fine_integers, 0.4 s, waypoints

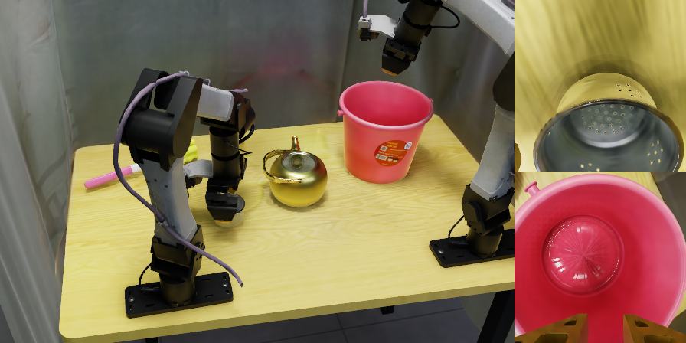R 301 -193 280, 35 14 -93, 82 -52 23, 17. L 195 183 47, 0 -1 -100, 95 -30 0, 93. Camera -731 306 852, 78 -16 -61, -20 -98 0
30125,-19340,27956,26274,15058,5889,1712,19541,18325,4749,25264,18567,-44,9305

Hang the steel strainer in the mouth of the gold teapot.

30125,-19341,27954,26270,15081,5918,1810,19499,18333,3935,25303,18676,-146,9400
